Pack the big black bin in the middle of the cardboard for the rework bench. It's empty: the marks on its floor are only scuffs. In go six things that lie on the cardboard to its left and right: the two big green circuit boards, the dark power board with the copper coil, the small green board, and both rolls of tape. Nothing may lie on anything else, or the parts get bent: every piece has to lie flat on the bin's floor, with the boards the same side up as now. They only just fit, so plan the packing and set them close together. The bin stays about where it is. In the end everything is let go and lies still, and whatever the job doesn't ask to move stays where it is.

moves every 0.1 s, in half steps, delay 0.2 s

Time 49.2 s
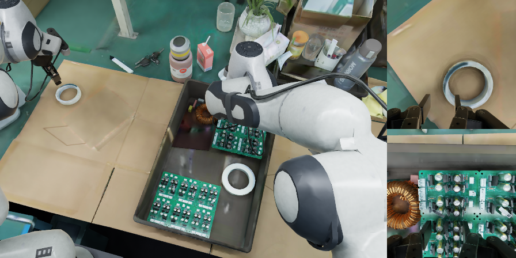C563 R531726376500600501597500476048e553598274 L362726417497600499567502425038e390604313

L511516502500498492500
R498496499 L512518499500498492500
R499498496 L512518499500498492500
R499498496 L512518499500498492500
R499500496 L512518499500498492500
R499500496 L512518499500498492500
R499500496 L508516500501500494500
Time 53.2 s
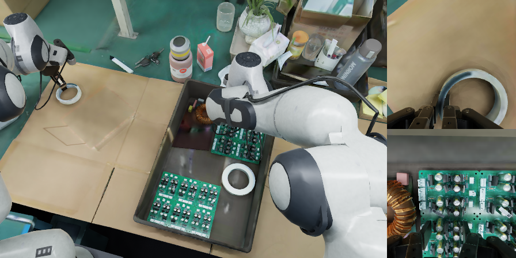C563 R530738375499600499597501476048e553604279 L363741418500600500567500426011e388612318

R501502504501500498518 L500504500498500500490
R501500504500500498513
R504494499 L500494498
R505486495 L499484496
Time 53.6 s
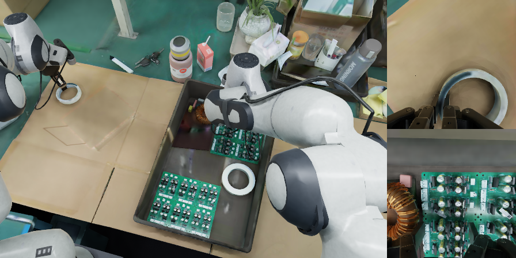C563 R529738376499600500597501476066e552604279 L363741418500600500567500426011e388612318

R504468489 L499462496
R505452485 L501442494
R499420478 L508406484
R492394473 L518376473
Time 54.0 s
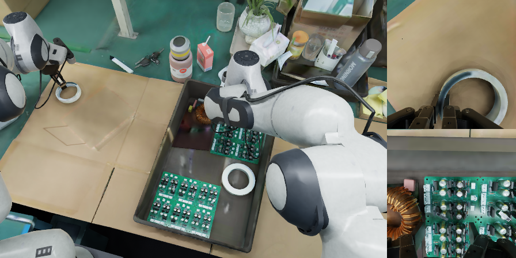C563 R530735378499600501597501476066e552603278 L362739420500600501567501426011e388611317

R493372469 L537360456
R498360466 L554358440
R532384453496490501522 L559378429
R567412443496478501522 L560400422
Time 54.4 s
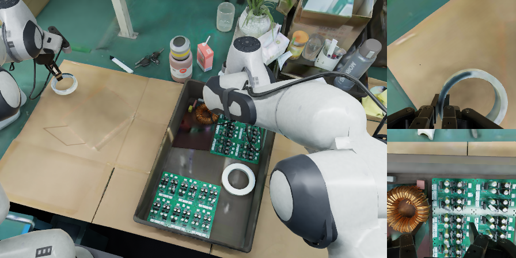C563 R529719378501600501597500477066e552596273 L364723421500600502566501425011e390604313

R610458427494464501522 L547430429494496501490
R644494413494456501508 L534452436494494501490
R658512403495450503500 L523472447496494501490
R658518401495448503500 L514484456496494501490
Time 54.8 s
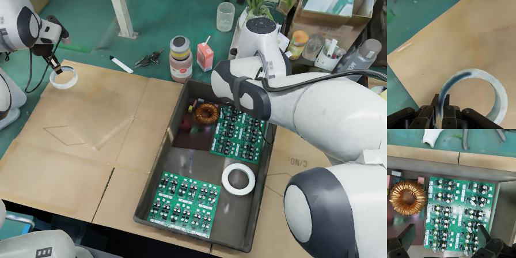C563 R541707375502600501600498493088e556589266 L371711416500600502565501424011e393595307

R652516403497446505500 L510490463496494501490
R644512405499446504500 L509490467496494501490
R639508408501446504500 L508488471496494501490
R639508408500446502500 L508488471496494501490
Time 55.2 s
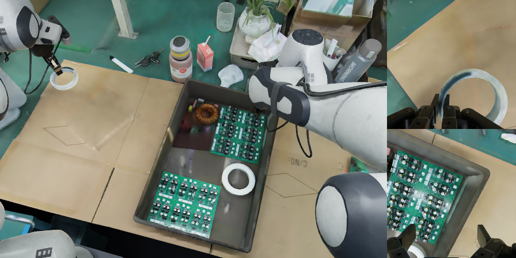C563 R567710365501600500598499521088e564585260 L372710414501600501565500424010e394593305

R639508408500446502500 L508488471496494501490
R639508410499446502500 L508488471496494501490
R640510412499446502500 L508488471496494501490
R640510414500446502500 L506488474498494500490
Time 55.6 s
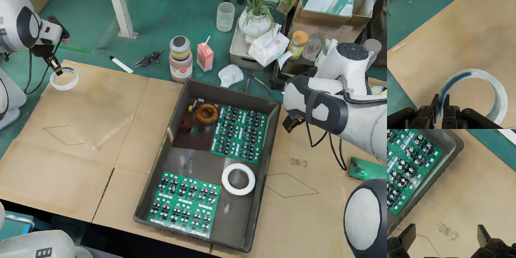C563 R591711356501600500588499548088e570583256 L372710414501600501565500424010e394593305

R639512416500446502500 L505488478
R637512417500446502500 L503490485
R635512417500446502500 L500494492
R636514421500444502500 L499498496
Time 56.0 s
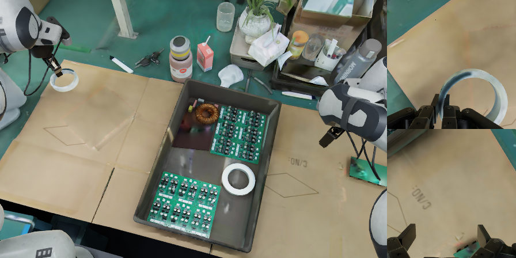C563 R615712346501600500571499571088e577583252 L373709411501600500567499426010e395592303

R633518426500446502500
R630524433499448504500
R613544447499454504500
R598562461499462504500
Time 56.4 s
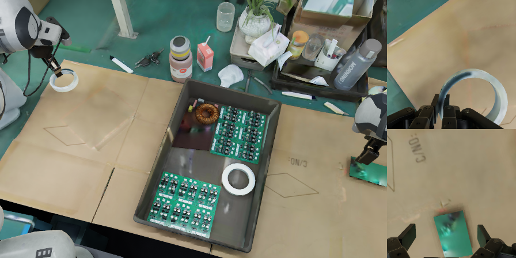C563 R637712335501600500548499588088e584583249 L373709410501600500567499426010e395591303

R559582480499476504500
R527594494500486502500
R506586501500494502500
R497572503
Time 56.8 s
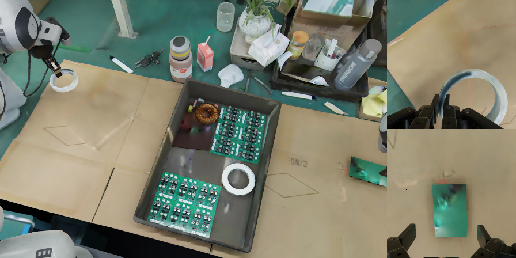C563 R650720330500600500534500594088e590587250 L373709410501600500567499426010e395591303

R498552499
R500538498
R499524496
R501516496
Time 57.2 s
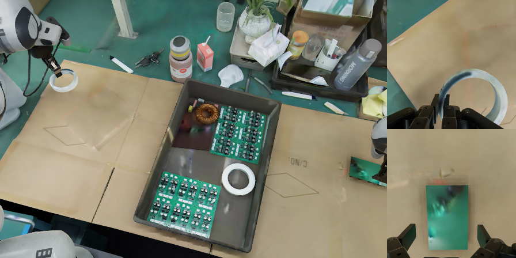C563 R649729330499600501533499594088e594591253 L373709410500600500567499426010e395591303

R501512496
R501510494
R499510494
R498512492
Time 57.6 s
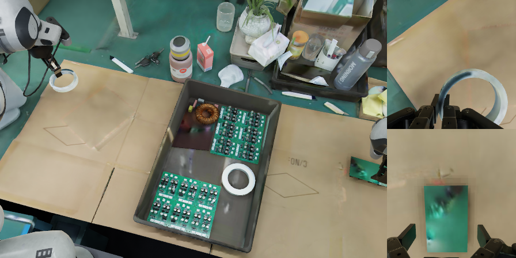C563 R649729331499600501533499594088e594592254 L373709410500600500567499426010e395591303

R498512492
R498512492
R498512492
R498512492
R499510494
R499508494
R499504496
hold
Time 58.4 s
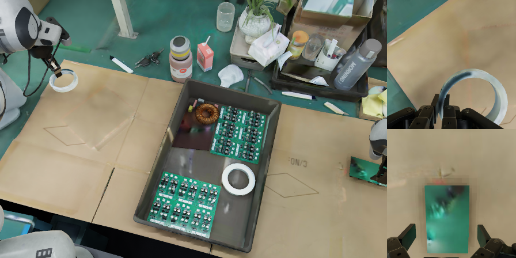C563 R649731330500600500532500595088e595592254 L373709410500600500567499426010e395591303

hold
hold
R502510500 L509500494
R504520499 L518500488500502500490
R504538501 L542496468500504500490
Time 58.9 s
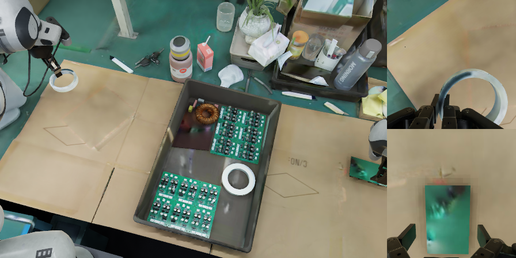C563 R649731330500600500532500595088e595593255 L373709410500600500567500426010e395590302

R506550501 L565494452500506500490
R506552499 L598488426500510500490
R506548499 L622484406500512500490
R506538501 L638480390500514500490
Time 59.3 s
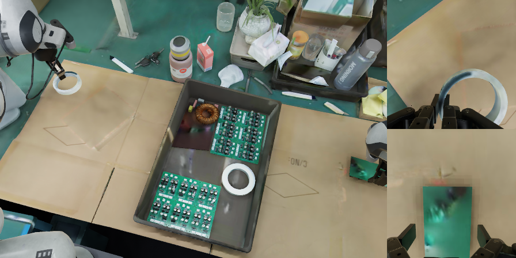C563 R649736330500600500531500595088e596595256 L380709406501600500565499424010e398587299

R507528503 L644478380500514502490
R507516503 L643478376500514502490
R507506503 L642478376500516502490
R507502503 L638480377502516501490
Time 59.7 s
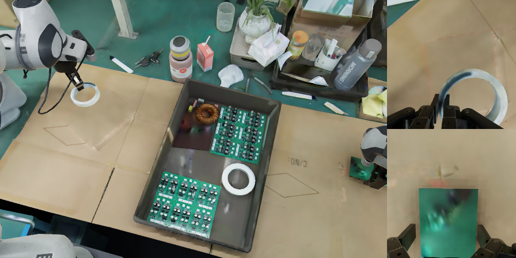C563 R649742330499600500531500595088e598597258 L401707391501600499560499420010e404580288

R507498503 L639482381502516501490
R506500501498502499460 L639484383502514501490
R506500501498502499460 L639486385502514501490
R506500501498502500460 L640488387502514501490
